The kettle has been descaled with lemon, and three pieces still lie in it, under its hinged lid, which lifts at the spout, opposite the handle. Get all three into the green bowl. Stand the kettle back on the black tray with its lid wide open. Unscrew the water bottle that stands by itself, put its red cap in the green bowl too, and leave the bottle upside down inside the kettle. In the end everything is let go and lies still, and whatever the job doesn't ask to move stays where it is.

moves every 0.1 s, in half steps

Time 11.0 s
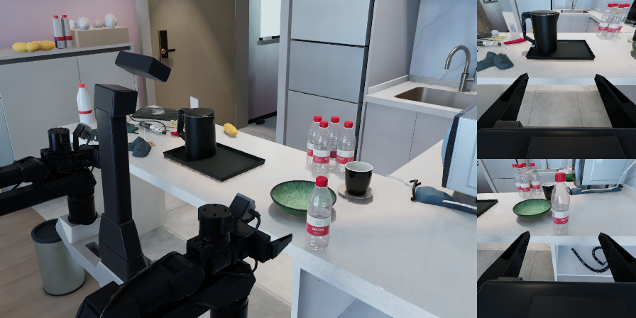C523 R519621446569506572572505431101 L404621563570506571571501430101

R500498500499500501500 L501486504496498504500
R501496499497500503500 L501474510490496510500
R503492500491500506500 L504452518484494518494
R501486501489500508500 L507442527479492524494
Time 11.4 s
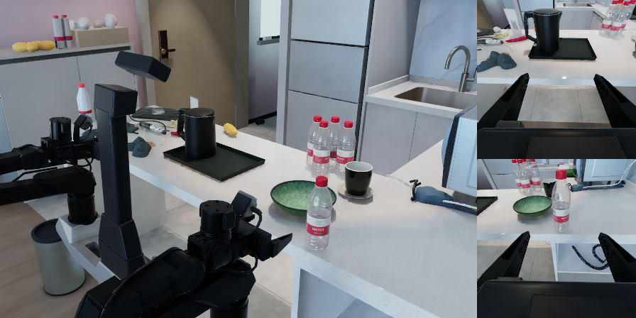C523 R519620447568512572572505431101 L404614565567514573573502432097

R501482501486500511493 L517438534479492524493
R504480501484502513493 L525444540480494525495
R506478503484500513493 L529452547481492524494
R507478504484500513500 L534454548483492523500
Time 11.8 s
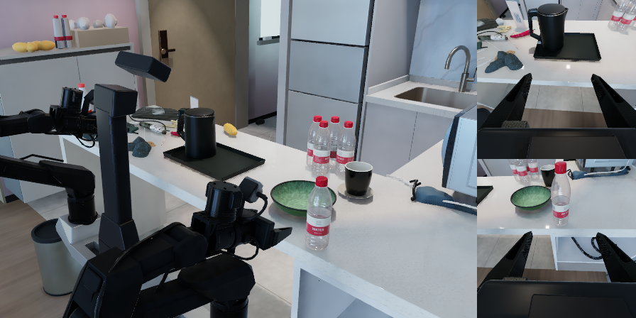C523 R520617447566525570572505430093 L408602572561530573576504435090

R507476507484498513495 L538462553486492520495
R508476509484500513500 L546464550487498518500
R511474511484500513495 L546472555489494520495
R514474511483502514500 L548474560490494518500
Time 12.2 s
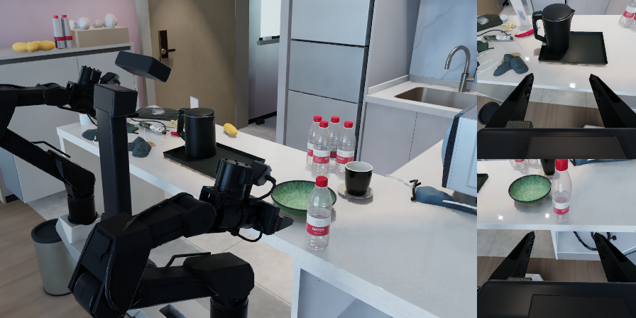C523 R521613449563540567572504430087 L415593581555540573578508437084

R515474516482500513494 L552482558489496517495
R521472516483502511500 L551484560490494516500
R524474519484502513494 L552490561491494514500
R523476523484500513500 L553494562491496514500
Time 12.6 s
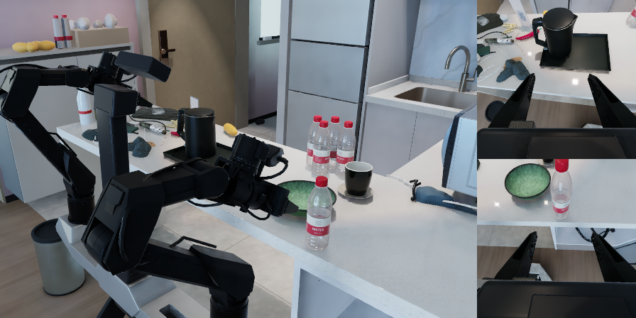C523 R525609452559553561571503430079 L424588591550547573578511439080

R521478527486498511495 L555500564493496516495
R520478528487496510500 L556502563494494514495
R524480524489498508495 L556508563494494514495
R525482526489500508500 L558510561496496513500
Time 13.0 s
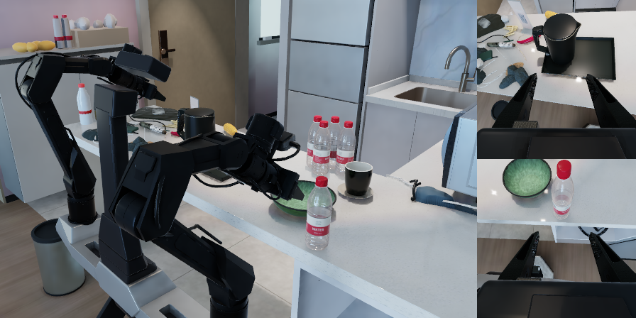C523 R529605458553562557572502431073 L434586602545551573579515441074

R527486524489502508495 L558516561494496511500
R525486528490498507500 L559520560494496511500
R527488527490498507495 L559524560497496511495
R527490527490500507500 L559526560499496510495
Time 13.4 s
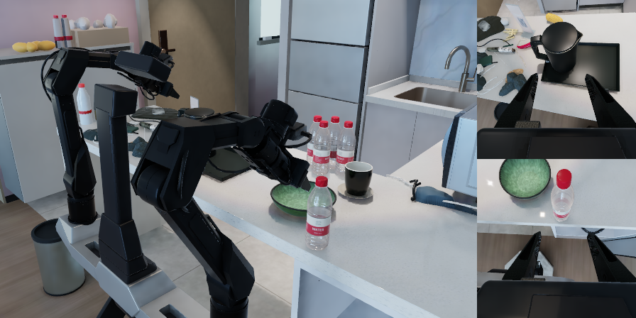C523 R534603463549569553572501431067 L445587612541554574580518443070

R528492526491500506500 L558530558497496508495
R528492528491500506500 L558532558497498508500
R528494528491500506495 L558536555499498510500
R528496528493498504495 L556540557499496510500
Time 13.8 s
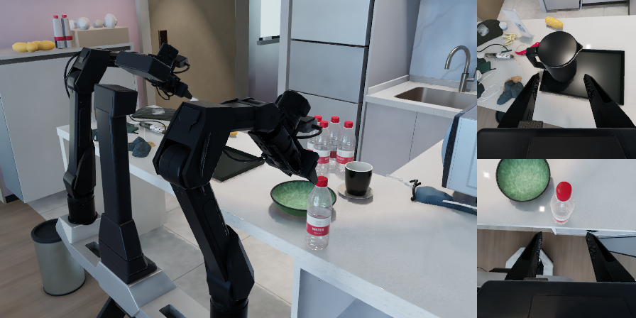C523 R539602468546574549572501431063 L455590622538555574580521444067

R527498527493498504495 L558544555499496507495
R527498527493500504500 L556546554499496507495
R527500527496500504500 L555550553500496508495
R525502526496500504500 L552548553500496508500
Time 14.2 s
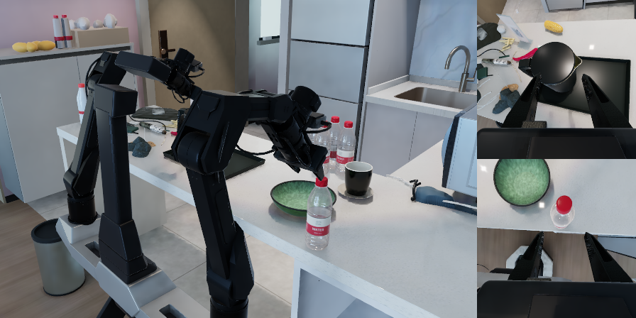C523 R544603474543578546573501431059 L465595631535555576581524446061

R515502516 L535538536497498506500
R514502514 L525536534496498507500
R513502513 L521532538493498507500
R514500511499500499500 L521526538496498504500
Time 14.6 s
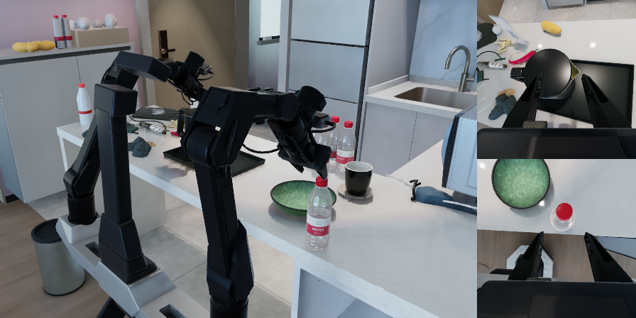C523 R547604476541579545573501431059 L471599637533557575581524446061

R511500509 L514524531
R513500513 L507532524494498506500
R514502514 L501526521493498507500
R514504514 L498522518494498506500
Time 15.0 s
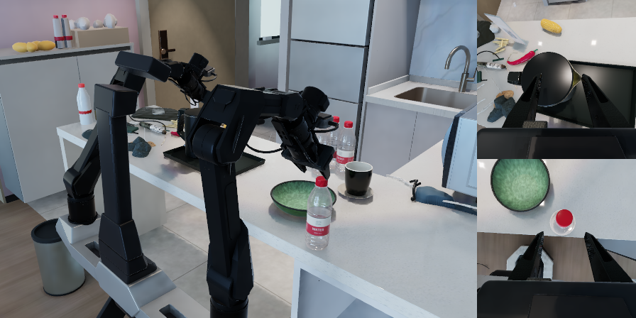C523 R549605478541579545573501431059 L473602640531560574580525446061

R508502509 L499518513
R508500509 L499518510
R510502510 L497516511497498503500
R511502511 L496516513496498504500
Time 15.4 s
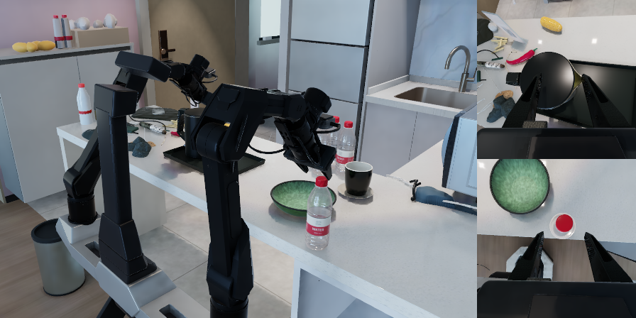C523 R550606480541579545573501431059 L473604642530561573580525446061

R511502511 L496518513496498504500
R508500509 L499516510
R506498506 L499512507
R503496503 L497508506
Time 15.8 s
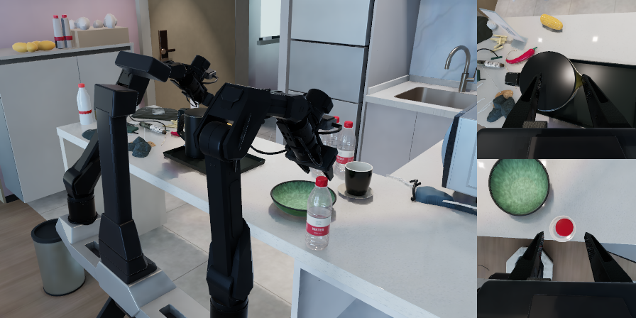C523 R551607481541580545573501431059 L473605643530562573580525446061

R501496501 L497506506
R501496501 L497508506
R501496501 L497508503
L497506503
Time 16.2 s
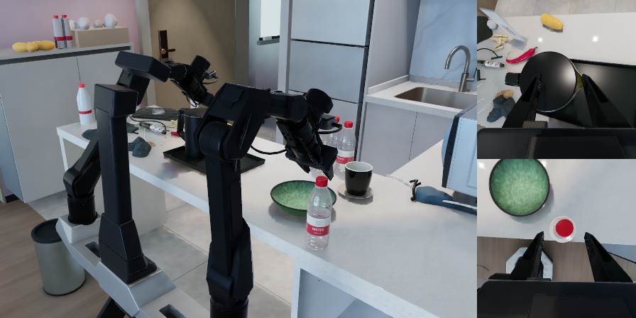C523 R551606481541579545573501432059 L473605643529562573580525446061

hold
hold
hold
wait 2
R503508503 L499514501497498503500
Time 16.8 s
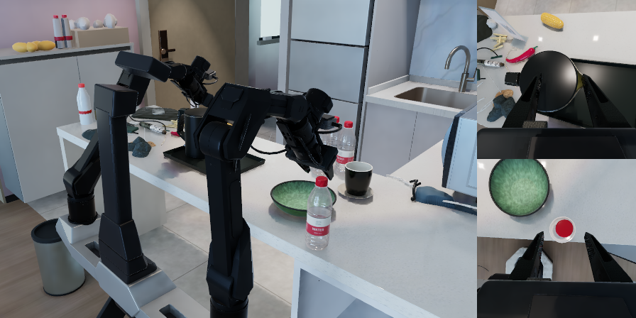C523 R552606482542579545573501431059 L472606643529563572580525446061

R508520506 L497528503494498503500
R508530506499500501493 L497536506493500504500
R508538506497500503493 L496536507493502504500
R508530506497500503488 L494528508
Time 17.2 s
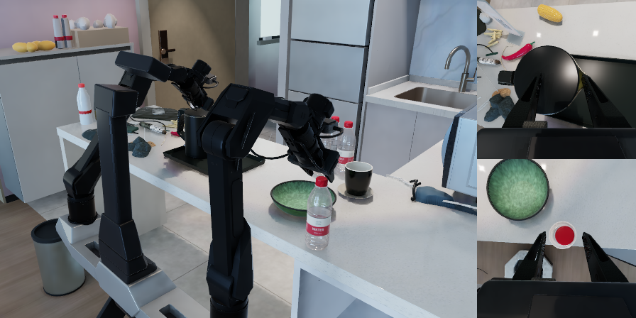C523 R554610484542578546573501432051 L472611644528566570580525445061

R507524504497500503491 L493522507
R504516501499500501490 L493508504506500511500
R501512499499500501493 L493496504513500521500
R500508497499500501460 L494488503520500528500
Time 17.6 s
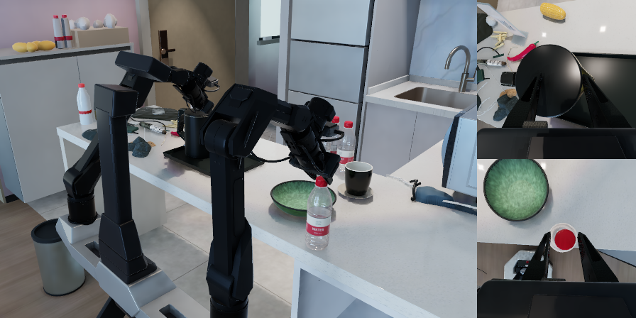C523 R554612484542578545573501431034 L471612645523565573576535445061

R500506497499500501461 L497484503522500528500
R500506497499500501471 L500482503524504530500
R500506497499500501471 L501478501525506531500
R501502496499500501471 L500472503525506528500
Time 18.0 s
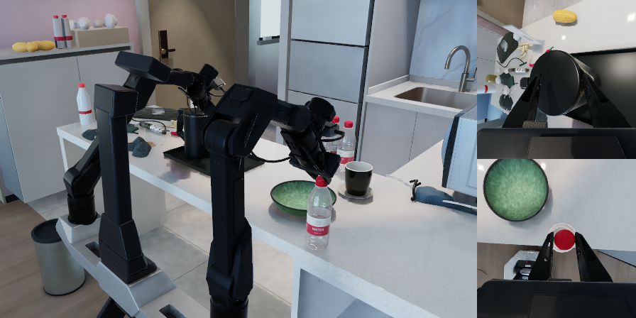C523 R555612484542578546573501432030 L472609645513556582562560449061

R500496494 L499468501525506526500
R503484494 L494464503523506517500
R504476493 L492458503520506509500
R521474496 L496476496514502503500
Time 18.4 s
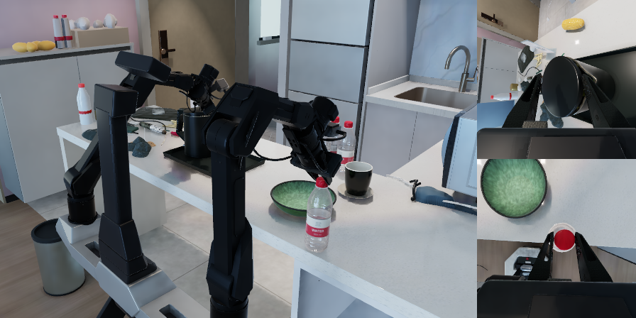C523 R555612483539581543573501432030 L473605645513546588551573455061

R534472497 L501498490506498500500
R552472502506500494490 L500524492
R561472505507500493490 L496534499
R566474505507502493490 L486524506
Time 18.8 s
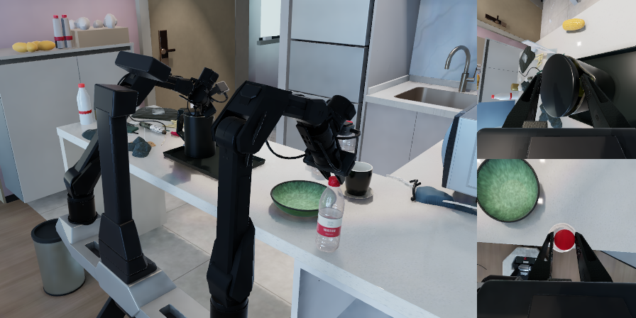C523 R563611482539582543574501432030 L473608645512544589552573456060

R565476503506502494490 L479506513
R541476504506502494490 L474486517
R518478504506500494490 L476472515
R506476506506498494490 L473446515501498487500
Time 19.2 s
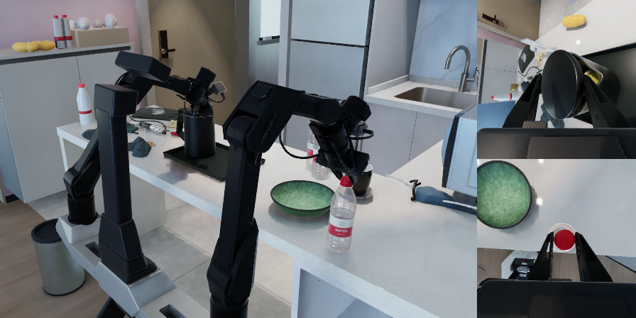C523 R569611482539582543573501432030 L470607647514546587551573453060

R504476507506500494490 L470422515500500475500
R506476506506500492490 L459416524500502469500
R506476506506500492490 L450418532503506469500
R506480506506500494490 L457446525503502480500
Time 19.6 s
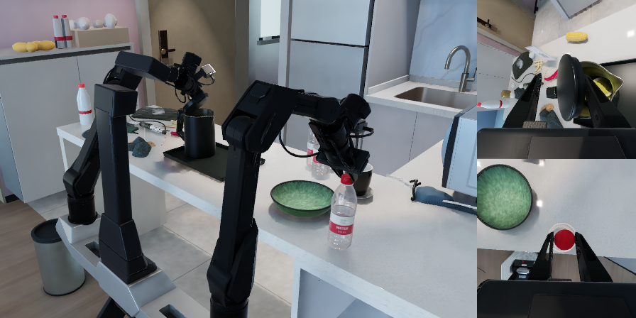C523 R570609482540580544573501432030 L465594651526544586561561450060

R503488503 L452458528500502480500
R501494501 L450464532499508473500
L433466544502504470500
L425468546502502470500
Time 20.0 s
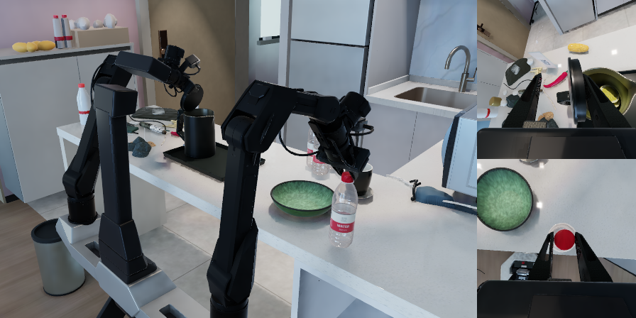C523 R570608482541580545573501432030 L457588657541539583567549444060

L448482529500500483500
L452490528500498486500
L457496528500504480500
L457502528500502486500
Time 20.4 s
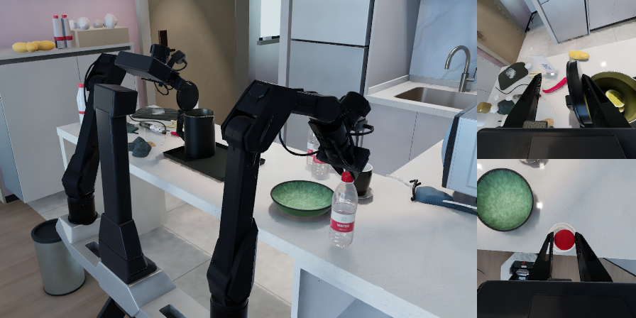C523 R570608482541580545573501432030 L449586663548533581571540442060

L460506522500498492500
L472502491499498496500
L472500466497496500500
L466494446497496497500
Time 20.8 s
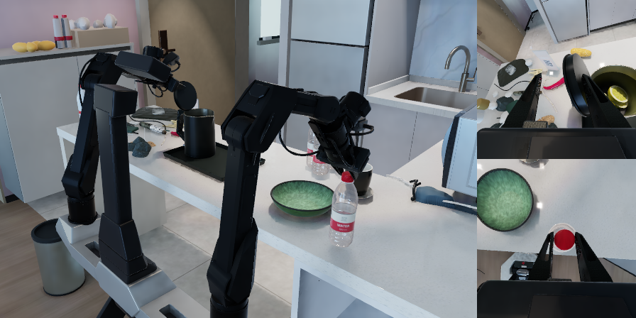C523 R570608482541579545573501432030 L444588661548534581572537442060

L461492440497498492500
L456500445497502480494
L452510452499502470494
L453530467499502473493
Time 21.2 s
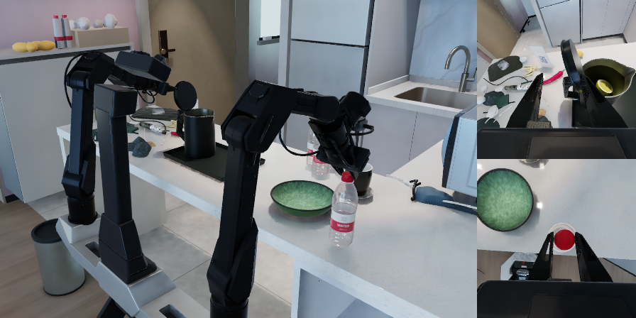C523 R570608482541579545573501432030 L436589651554527580576524440054

L462542476500502477500
L476556493501500484495
L484572504503500492500
L493580513503502494500
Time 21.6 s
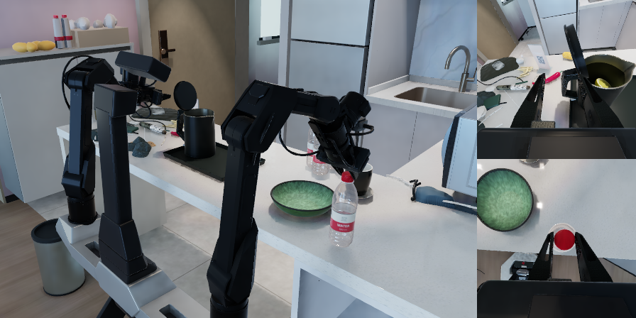C523 R570608482541579545573501432030 L433597650558517580577519439049

L496590516501500496500
L498592518500500497500
L501592518499500496500
L506590520499500496495
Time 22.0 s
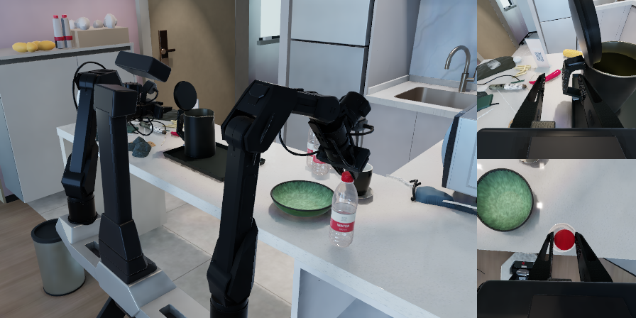C523 R570608482541579545573501432030 L433610654559511580578519440048

L510592521499502499495
L514586523
L514576520496500499500
L513560516
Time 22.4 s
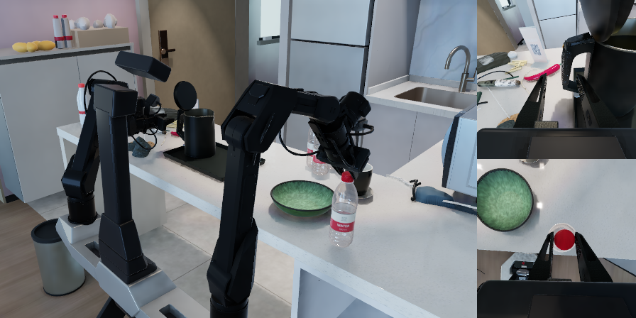C523 R570608482541579545573501432030 L434623658560510580578518439045

L508538509
L506528509500500500500
L507522510
L508522509
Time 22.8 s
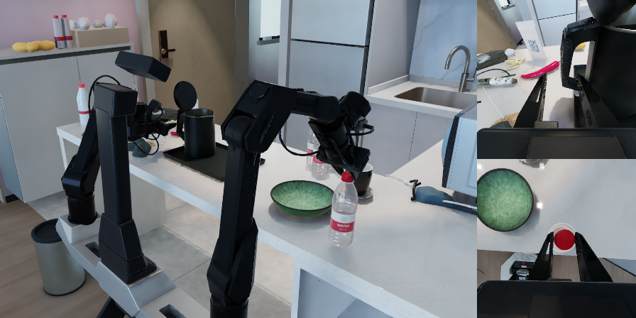C523 R570608482541579545573501432030 L436628659560509579577518439045

L507524507500500497500
L506518506
L506518506
L506516506
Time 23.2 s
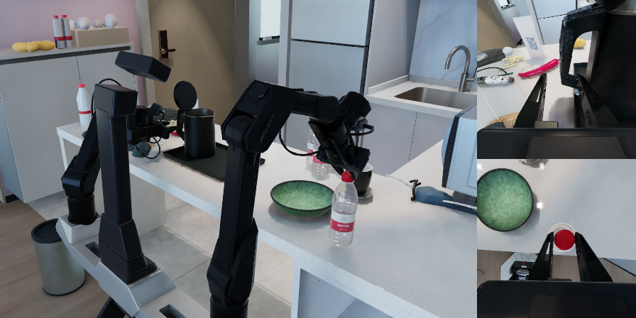C523 R570608482541579545573501432030 L436632661560509579577517439045

L507514507
L504510504
L504504501
hold
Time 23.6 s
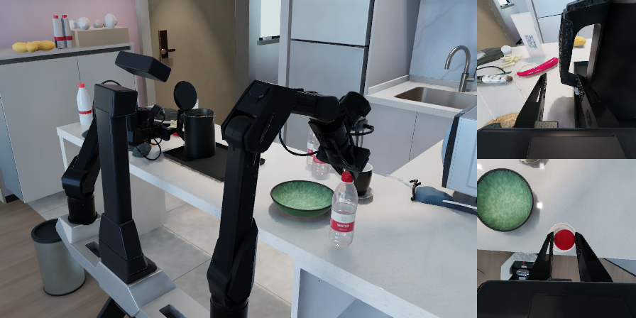C523 R570608482541579545573501432030 L437633661560509579577517439045

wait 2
L513502513503500497500
L524506527506500497500
L530512533506502497495
L531518531503502497495
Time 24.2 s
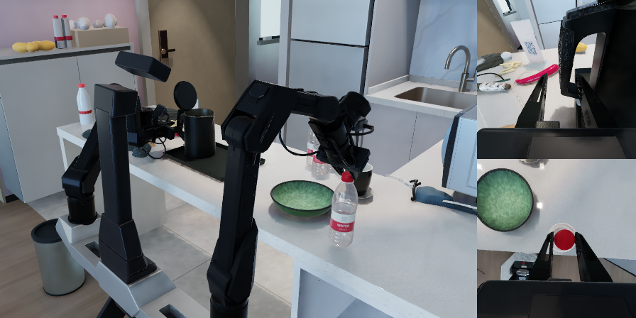C523 R570608482541579545573501432030 L441633666561504579578518440041

L524516524500500497489
L517514517501500499491
L510508510500500500489
L504506507500500500493
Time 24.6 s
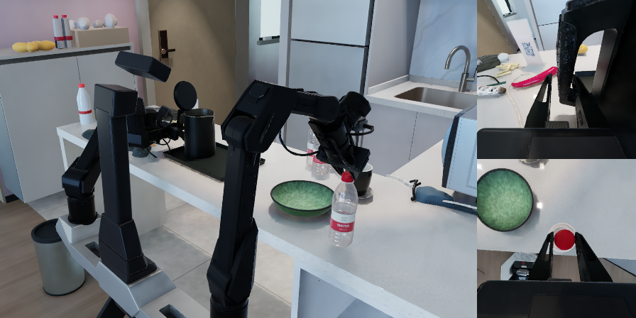C523 R570608482541579545573501432030 L444635669561503579578518440028

L503504503500500500471
L500504500500500500473
L500502500500500500484
L499502501500500500484
L499504501499500501484
L503494497503500506490
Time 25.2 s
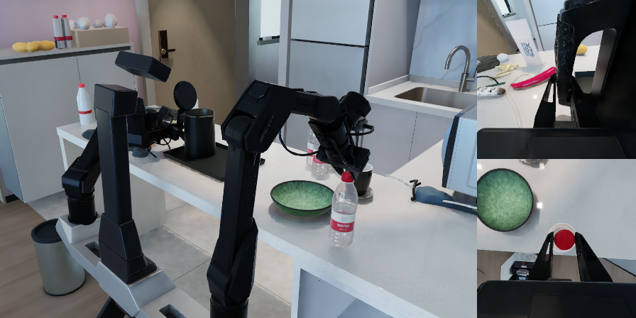C523 R570608482541579545573501432030 L444635669561503579577518439017

L510484493506500509490
L517466486514500520490
L528450478521500527490
L540434469525504528490
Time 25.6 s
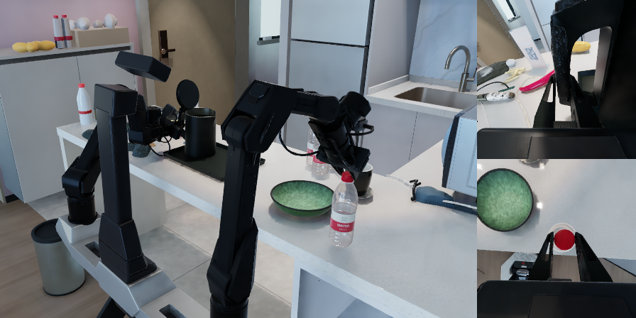C523 R570608482541579545573501432030 L446631668559505581575534444017

L545430463525506528490
L548434461525506528490
L550438459525506528490
L551440458524504527490
